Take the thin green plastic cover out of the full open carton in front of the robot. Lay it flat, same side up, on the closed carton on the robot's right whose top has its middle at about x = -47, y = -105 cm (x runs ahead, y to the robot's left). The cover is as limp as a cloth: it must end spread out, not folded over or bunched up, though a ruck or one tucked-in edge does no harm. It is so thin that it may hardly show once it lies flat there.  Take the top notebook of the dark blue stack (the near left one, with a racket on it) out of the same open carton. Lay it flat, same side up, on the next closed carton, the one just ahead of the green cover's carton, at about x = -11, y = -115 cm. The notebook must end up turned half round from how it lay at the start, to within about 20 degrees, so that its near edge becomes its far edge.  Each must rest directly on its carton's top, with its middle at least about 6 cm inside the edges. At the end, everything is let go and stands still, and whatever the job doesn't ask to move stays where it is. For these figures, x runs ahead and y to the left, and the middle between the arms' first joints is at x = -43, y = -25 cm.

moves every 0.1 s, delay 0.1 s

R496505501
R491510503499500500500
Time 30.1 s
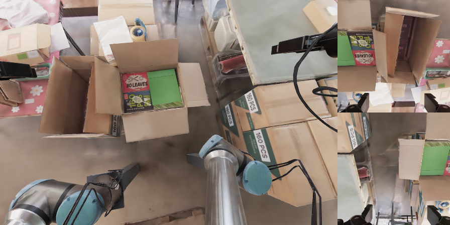C575 R591580321493587549401500485088 L410584294492588546401499485088

R479526507497500499495
R468540511495500499495
R454558515493499499490
R443571519491499499490
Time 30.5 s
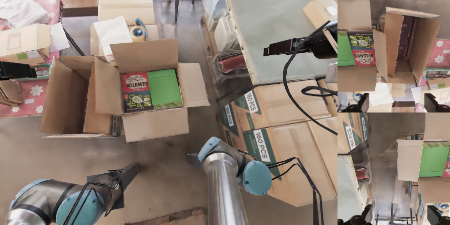C575 R585587323493588546401500485085 L410584294492588546401499485088

R435580521491499499488
R430586522490499498490
R427589522490499498488
R426590522490499498490
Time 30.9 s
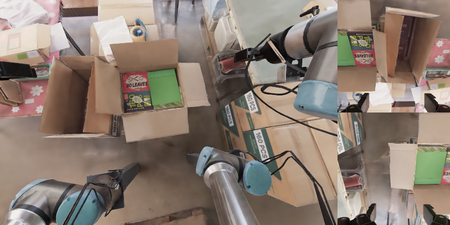C575 R570606328494592539401500484075 L410584294492588546401499485088

R426591522489499498488
R426591522489499498490
R425592522489499498488
R425592522489499498490
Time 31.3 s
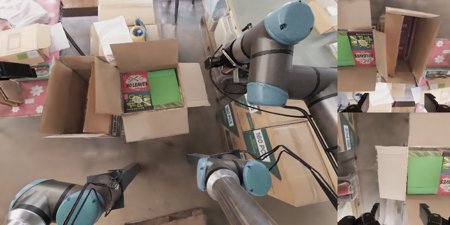C575 R552627334495595530401500483065 L410584294492588546401499485088

R425592522489499498488
R426592522490499498490
R426591523490499498488
R426591523490499498490
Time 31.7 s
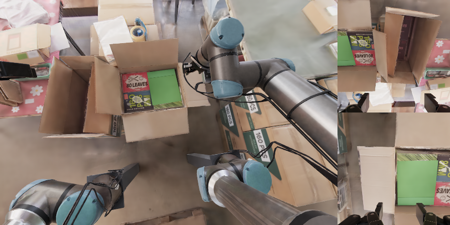C575 R534649339496598521402500483055 L410584294492588546401499485088

R426591523490499498488
R426591523490499498490
R426592523489499498488
R426592523489499498489
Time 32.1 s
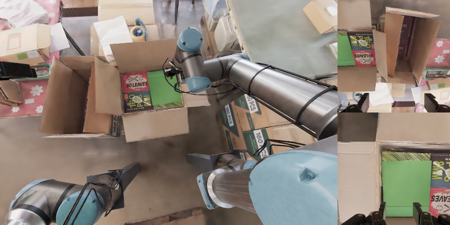C575 R516671345498599513402500482045 L410584294492588546401499485088

R428592522490499498489
R429592521491499498491
R434591519492499499492
R438590518494499499494
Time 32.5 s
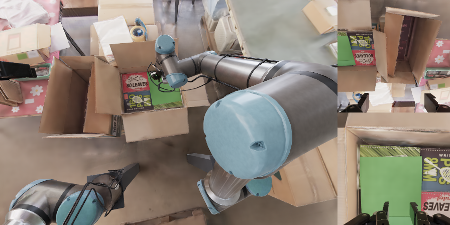C575 R497695351499600504402500481034 L410584294492588546401499485088

R446586515495500500500
R451582513497500500500
R462567510
R471553507
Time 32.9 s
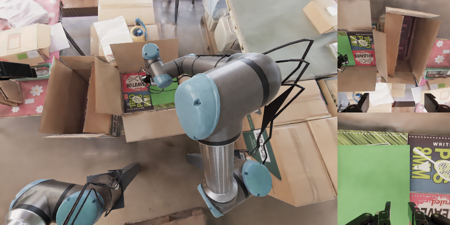C575 R486713354500600501402500481032 L410584294492588546401499485088

R482535505
R489522503
R494512502
R497506501
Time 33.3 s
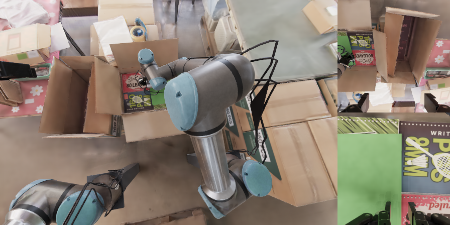C575 R482721355500600500402500481032 L410584294492588546401499485087

R498503500
R499502500
hold
hold
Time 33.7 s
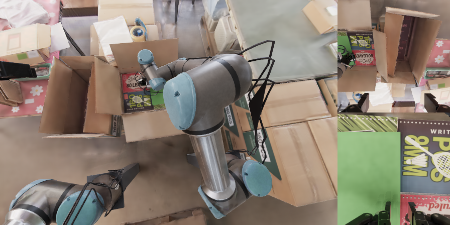C575 R482722355500600500402500481032 L410584294492588546401499485087

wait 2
R500500499
R500501499
R500502498
R501502497
R501503496
R501504496
R501503496
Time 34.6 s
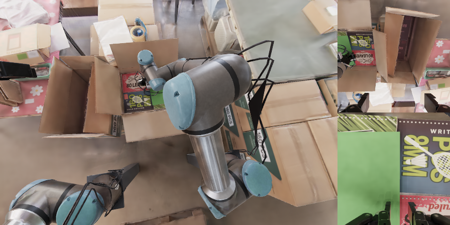C575 R482722355499600500402500481032 L410584294492588546401499485087

R501504496
R501504497
R501504497499500499500
R501504497
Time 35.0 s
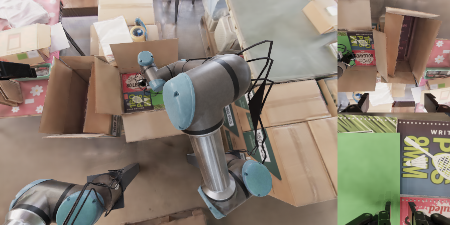C575 R482723354499600500402500481032 L410584294492588546401499485087

R501504497
R501503497
R501503498
R501503499
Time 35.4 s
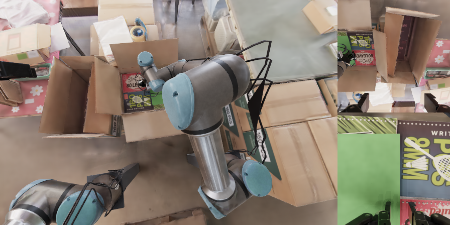C575 R482724353500600500402500481032 L410584294492588546401499485087

R501504499
R501504499
R501504500
R501504500
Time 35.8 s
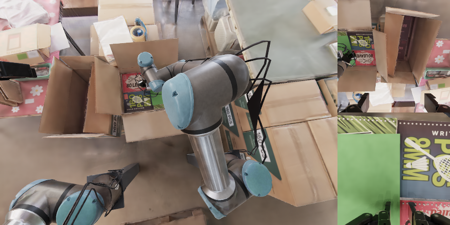C575 R482725353500600500402500481032 L410584294492588546401499485087

R501504500
R501504500
R501504500
R500504500
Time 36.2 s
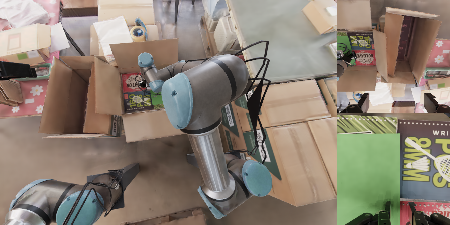C575 R482726353500600500402500481032 L410584294492588546401499485087

R500504500
R500504500
R500503500
R501503500
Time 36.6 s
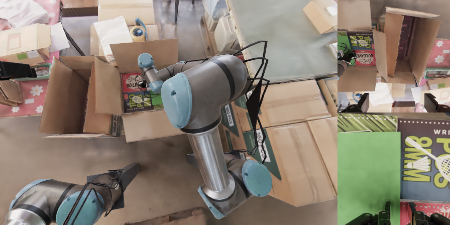C575 R482727353500600500402500481032 L410584294492588546401499485087

R501504500
R501504500
R500500500
hold
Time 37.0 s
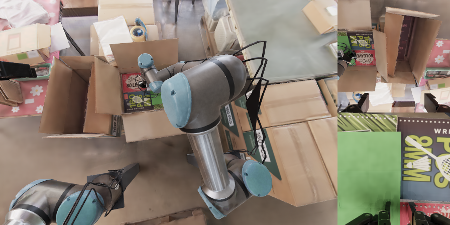C575 R482727353500600500402500481032 L410584294492588546401499485087

hold
R500498499
R501497499
R501496499
R501495499
R501496500
R501496500
R500497500
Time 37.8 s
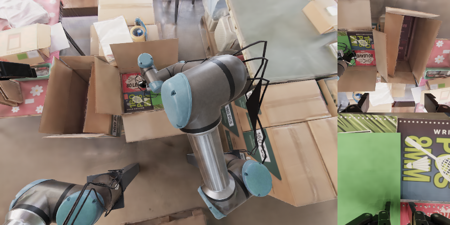C575 R482726353500600500402500481032 L410584294492588546401499485087

R500498500500500500469
R500498500501500500469
R500498500501500500469
hold
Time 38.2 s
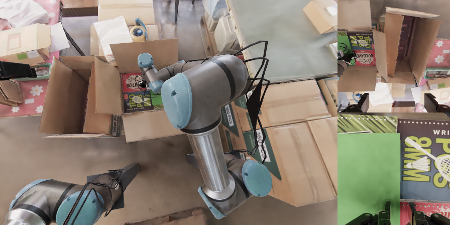C575 R482726353500600500402500481021 L410584294492588546401499485087

R500499500500500501479
R500499500500500501492
R502493501500500500492
R503486501500500500492
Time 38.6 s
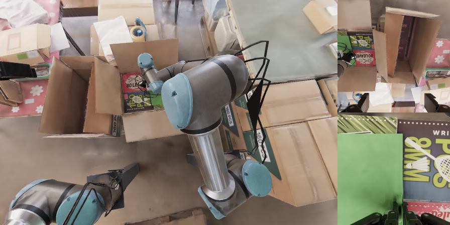C575 R482725353500600500402500481009 L410584294492588546401499485087

R508468502
R513451502
R521431504
R528417505
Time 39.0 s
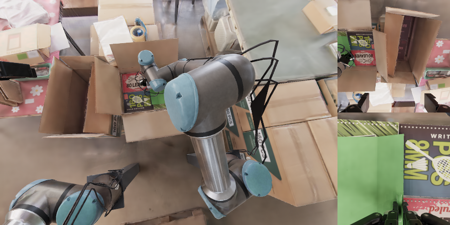C575 R484717353500600500402500481009 L410584294492588546401499485087

R536407506
R543402507
R549400508
R554399509
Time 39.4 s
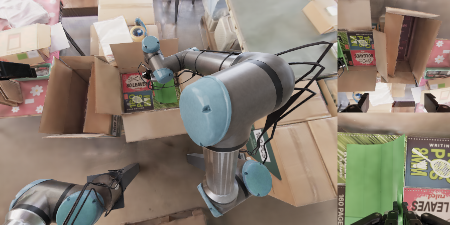C575 R492694355500600500402500481009 L410584294492588546401499485087

R552406508
R550413508
R540432506
R531447504
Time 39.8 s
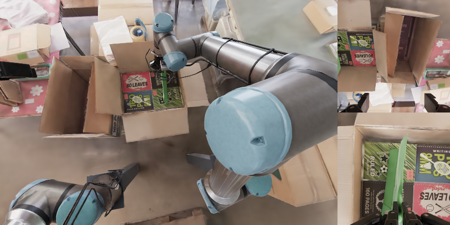C575 R504672357500600500402500481009 L410584294492588546401499485087

R520466503
R512479502
R507489502
R504495501
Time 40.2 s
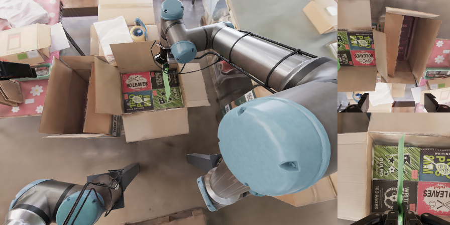C575 R509664358500600500402500481009 L410584294492588546401499485087

R502497501
R501499501
hold
hold
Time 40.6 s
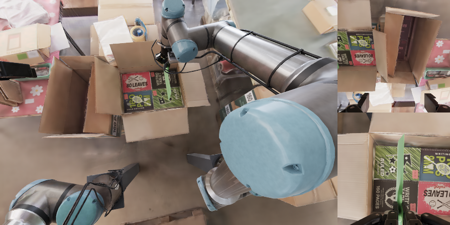C575 R510663358500600500402500481009 L410584294492588546401499485087

hold
hold
hold
R505497498
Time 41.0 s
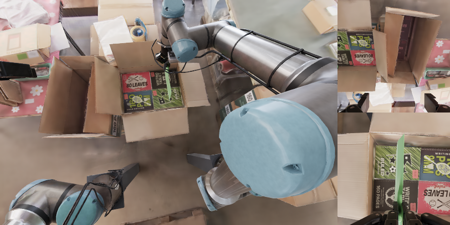C575 R510663358500600500402500481009 L410584294492588546401499485087

R510493496
R524480490
R537468484
R555457477
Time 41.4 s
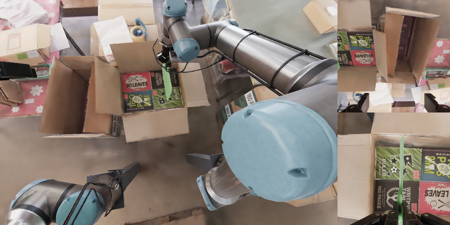C575 R513660357500600500402500481009 L410584294492588546401499485087

R570449472
R584449469
R593451468
R601459468
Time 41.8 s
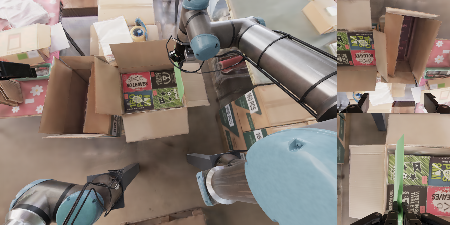C575 R531648352500600500402500481009 L410584294492588546401499485087

R605466469
R609477470
R611485472500501500492
R613492474
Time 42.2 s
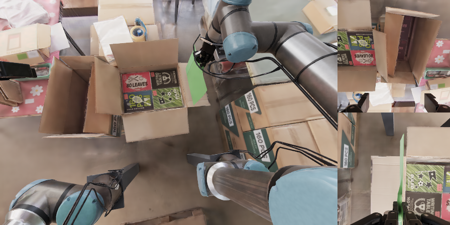C575 R557640345500600500402500481009 L410584294492588546401499485087

R613496475
R614498475500502500492
R614500475
R614500473
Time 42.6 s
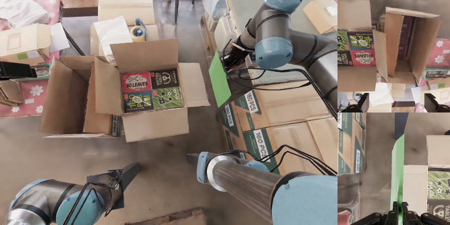C575 R584639340500600500402500482009 L410584294492588546401499485087

R613501471
R612501468
R611501465
R610502461500501501492
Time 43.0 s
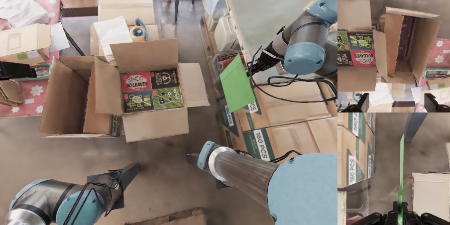C575 R612639334500600500401500483009 L410584294492588546401499485087

R609502459
R608502455
R606502452
R605502448
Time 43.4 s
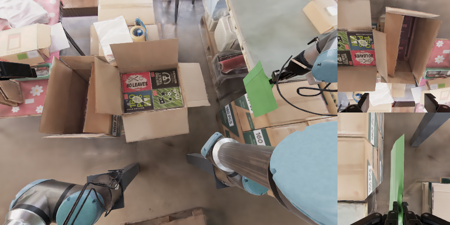C575 R639640324500600500401500483009 L410584294492588546401499485087

R604502445
R602502442
R600502439
R598502436
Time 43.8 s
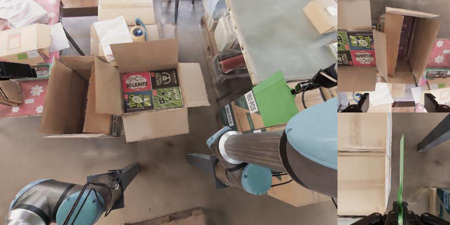C575 R667640310499600500401499484009 L410584294492588546401499485087

R596502433
R595503430
R594503429
R593503428
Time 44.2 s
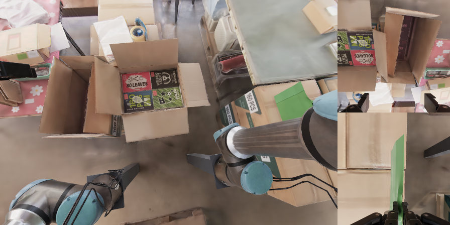C575 R687640296499600500401499484009 L410584294492588546401499485087

R592503427
R592503427
R592503427
R592503427
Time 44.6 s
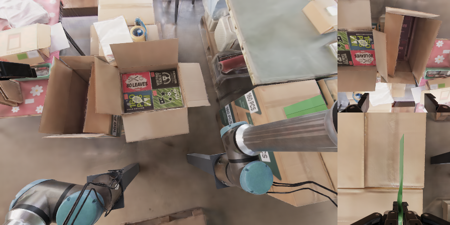C575 R713641277499600500401500484009 L410584294492588546401499485087

R592503427
R590506425
R587508424
R560521423
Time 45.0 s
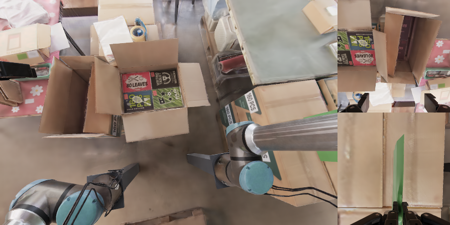C575 R735642259499600500401500484009 L410584294492588546401499485087

R533533424
R501544432
R478551441
R460555455
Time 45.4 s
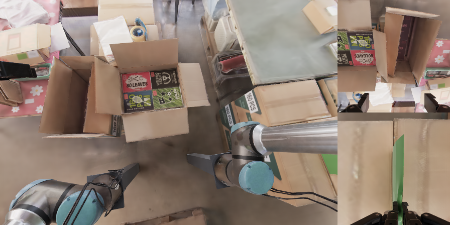C575 R740650244499600500401499484009 L410584294492588546401499485087

R450555466
R444555477
R441555483
R440555488
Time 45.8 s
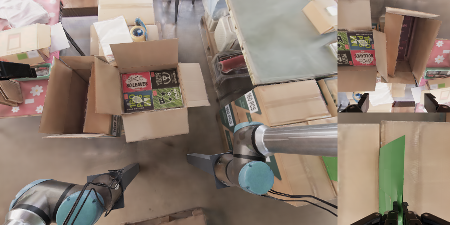C575 R728663236499600500401499484009 L410584294492588546401499485087

R440554490
R440554491
R440554492
R439554492
